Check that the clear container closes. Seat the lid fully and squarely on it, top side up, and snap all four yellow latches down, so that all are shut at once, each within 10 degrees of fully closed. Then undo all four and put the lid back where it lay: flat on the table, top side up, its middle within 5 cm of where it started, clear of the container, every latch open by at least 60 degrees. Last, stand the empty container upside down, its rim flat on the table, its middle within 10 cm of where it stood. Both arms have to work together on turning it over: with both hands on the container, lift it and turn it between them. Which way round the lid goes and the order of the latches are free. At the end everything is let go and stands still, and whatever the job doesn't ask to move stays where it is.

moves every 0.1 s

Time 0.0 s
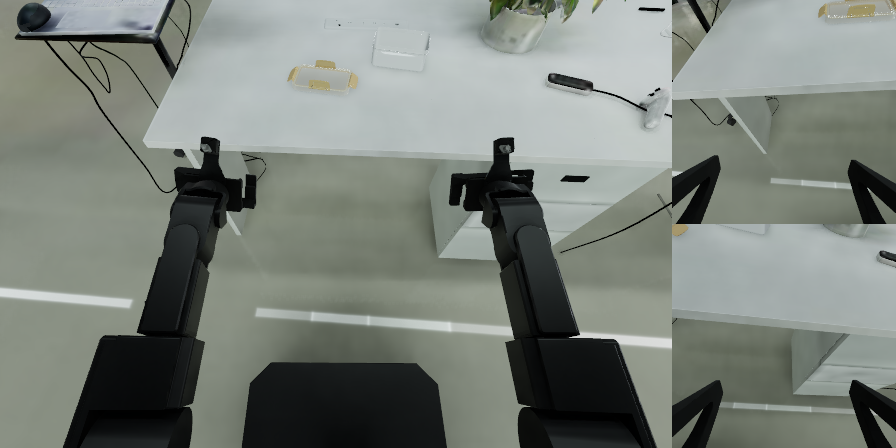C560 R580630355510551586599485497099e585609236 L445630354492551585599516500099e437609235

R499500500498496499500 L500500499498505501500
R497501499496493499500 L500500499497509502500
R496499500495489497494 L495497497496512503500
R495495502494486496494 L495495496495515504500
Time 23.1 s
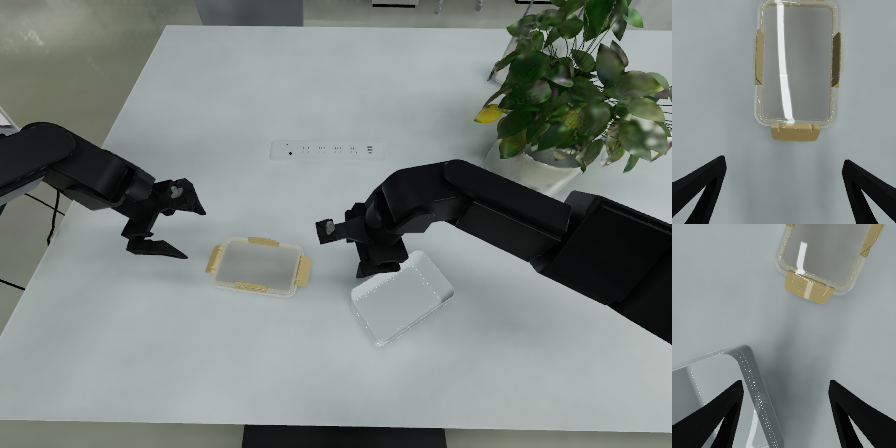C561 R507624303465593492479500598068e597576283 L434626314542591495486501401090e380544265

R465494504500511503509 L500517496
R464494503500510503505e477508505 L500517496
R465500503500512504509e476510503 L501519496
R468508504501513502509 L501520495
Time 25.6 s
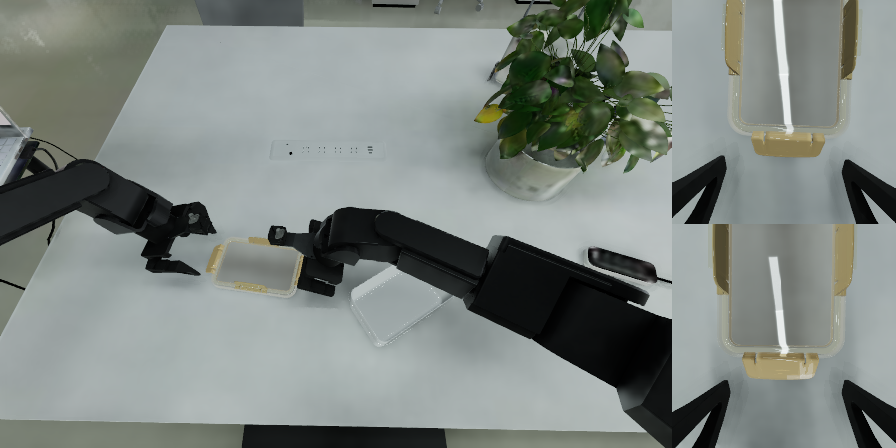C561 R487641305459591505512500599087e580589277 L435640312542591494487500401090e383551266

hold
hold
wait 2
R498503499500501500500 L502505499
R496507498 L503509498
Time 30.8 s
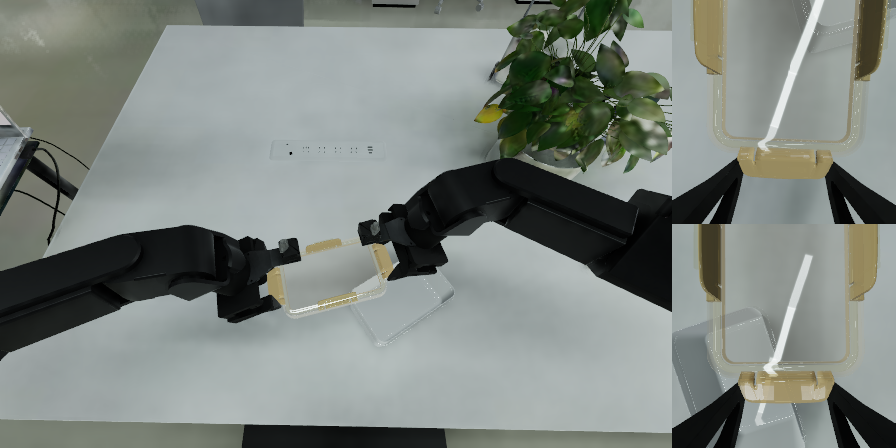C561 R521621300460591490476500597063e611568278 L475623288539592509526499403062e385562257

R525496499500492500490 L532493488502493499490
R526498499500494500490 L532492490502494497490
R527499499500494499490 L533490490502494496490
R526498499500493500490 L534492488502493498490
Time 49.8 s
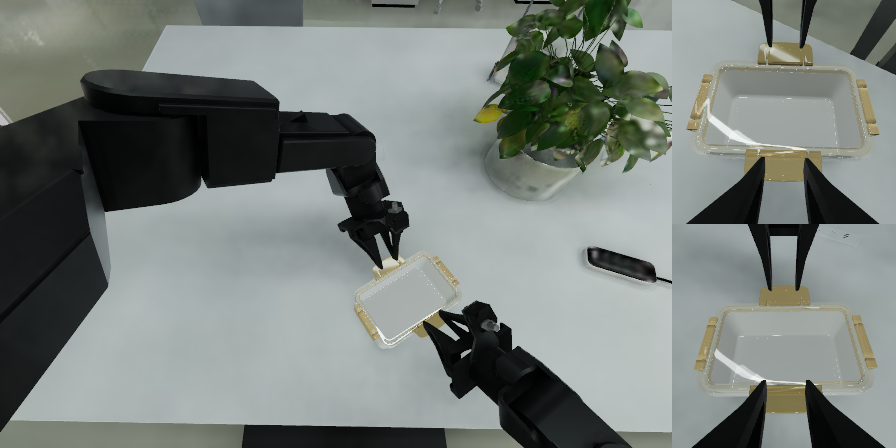C561 R539624276458558569586500552030e628576222 L524626301538566436415499448029e453548310

R505514490497499498500 L497506506502499501500
R505516490496499497500 L497508506503499502500
R505514491496499497500 L497507505502499502500
R504514491496499497500 L497507503501499502500
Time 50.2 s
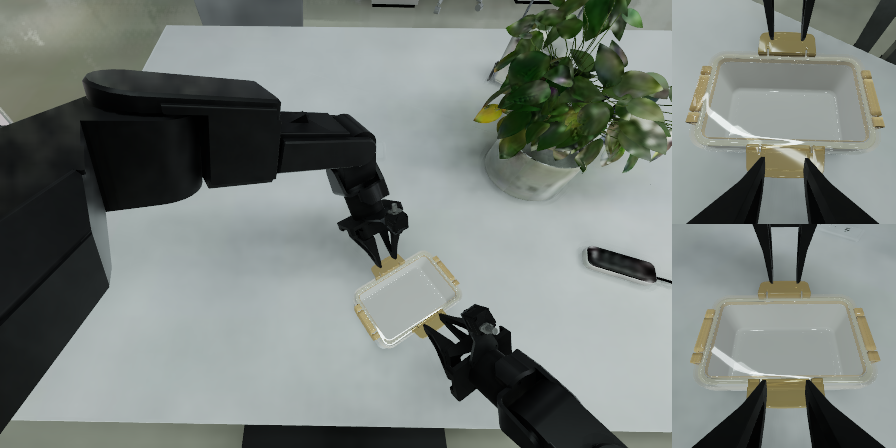C561 R540625276458559569586500552030e628576222 L524627302538569438414500448029e454548310

R505515492496500497500 L497509503502499502500
R504514492496500498500 L497508503
R503511493497499498500 L498505502
R503510493497499498500 L498505501
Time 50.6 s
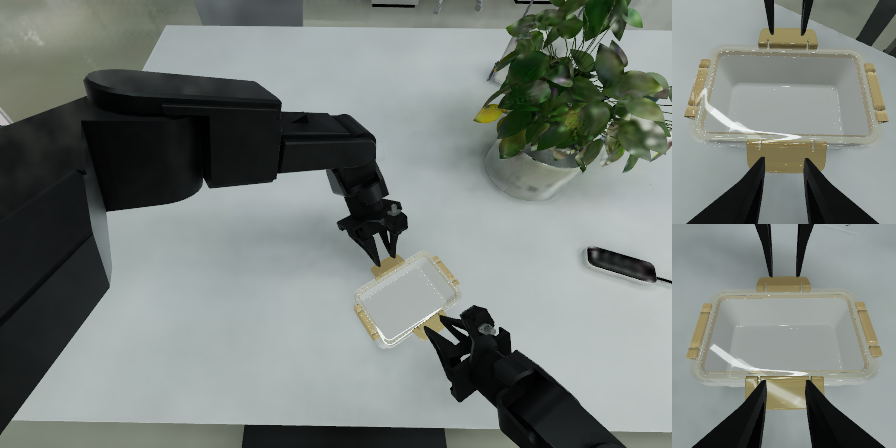C561 R540627275459561568586500552030e628576222 L523628303537570439414500448029e454548310

R503509494 L498504500
R503509494 L498504500
R503509494 L498504500
R502507495 L498504500
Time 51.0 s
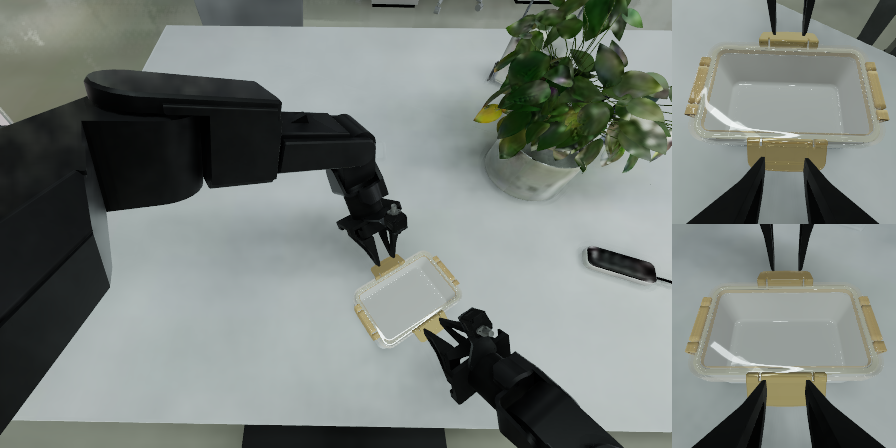C561 R540628274459562567585500552030e628576222 L523629303537570439415500448029e454548310

R502504497 L499503499
R501501498 L499502499
hold
hold
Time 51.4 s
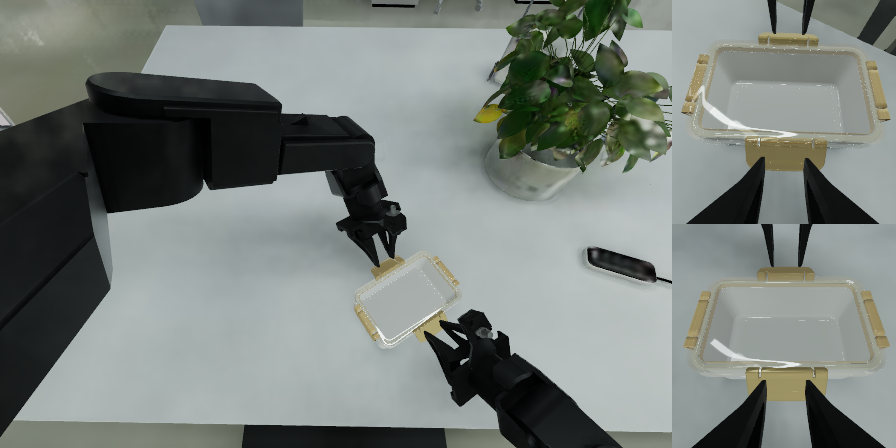C561 R540629274459563566585500552030e628576222 L523629303537570439415500448029e454548310

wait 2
R503505496 L499504501502500501500
R506509493499500499500 L498508503503499502500
R505513495 L500510499
R500512500 L502509497
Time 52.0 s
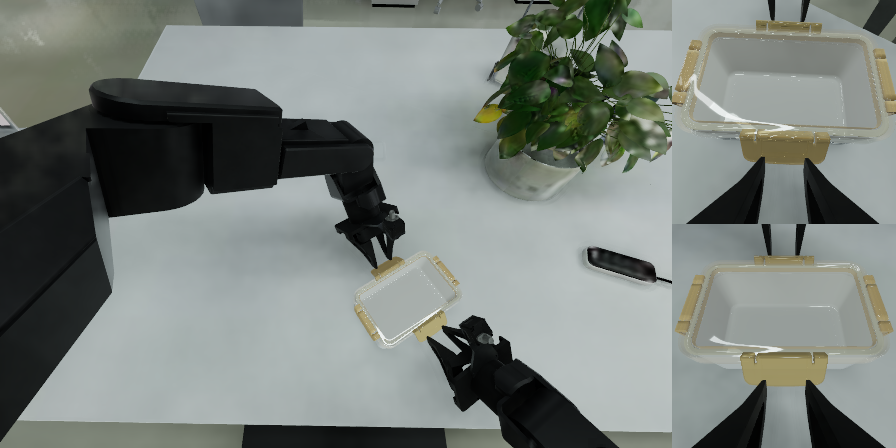C561 R542632272460564565585499553030e629575221 L522632303536572441415499447029e454550309

R495509506 L504507494
R493507510 L506506492
R492503511 L507503492
R489499513 L508501492
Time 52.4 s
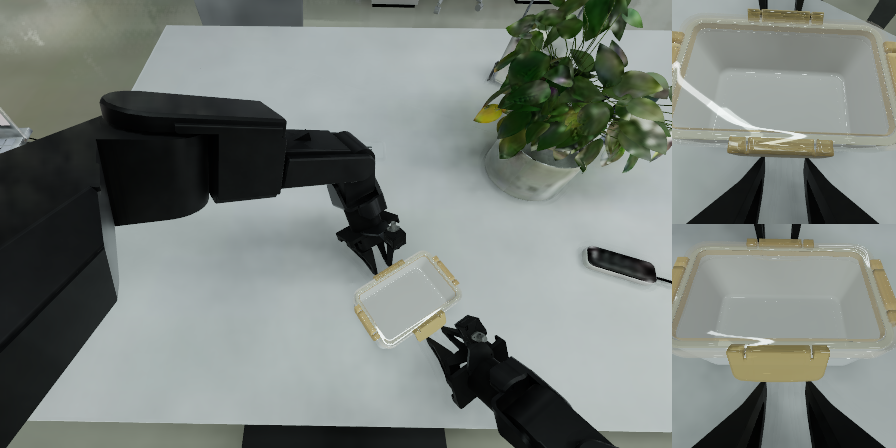C561 R543636273461566564585498553030e628576222 L523636301535573442415499447029e455552308

R491498510 L506499495
R491498509 L506498495
R492497507 L506498496
R492497507 L505498497
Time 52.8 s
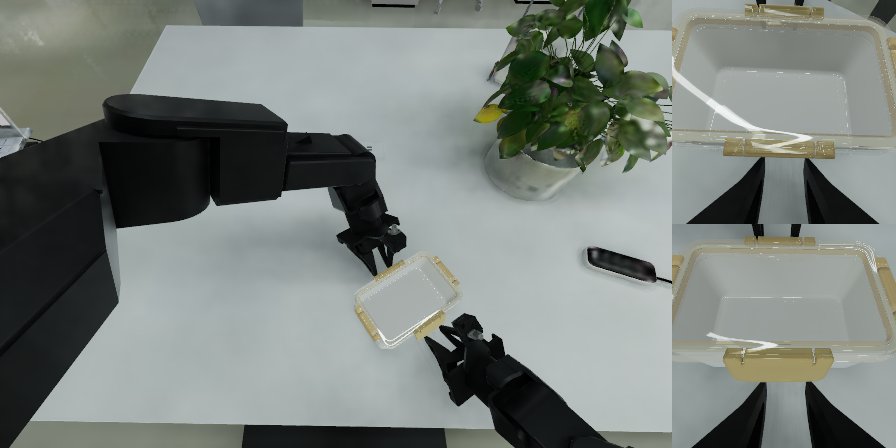C561 R543637273462566564585498553030e627577222 L523637301535574442415499447029e455553308

R496496501 L502497503
R499496497 L499497507
R500497495 L498498510
R499497493501500503500 L497497511
